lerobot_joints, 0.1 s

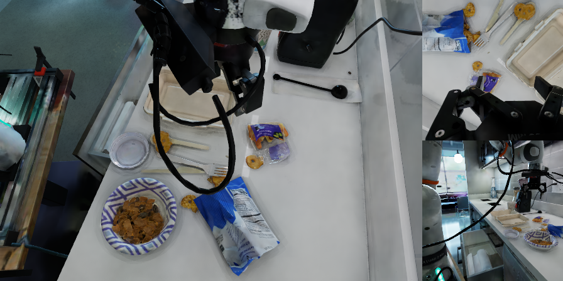R joints 2 13 -6 -101 2 116 -31, 628 -41 192, 3 1 -100, -42 91 0, 85. Camera 587 -308 539, 2 45 -89, 100 -5 -1
{"j1.pos": 2.0, "j2.pos": 12.7, "j3.pos": -6.5, "j4.pos": -101.5, "j5.pos": 2.1, "j6.pos": 116.2, "j7.pos": -30.6, "grip.pos": 100}

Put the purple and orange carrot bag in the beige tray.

{"j1.pos": 0.4, "j2.pos": 19.3, "j3.pos": -4.9, "j4.pos": -95.4, "j5.pos": 2.2, "j6.pos": 116.4, "j7.pos": -48.5, "grip.pos": 100}
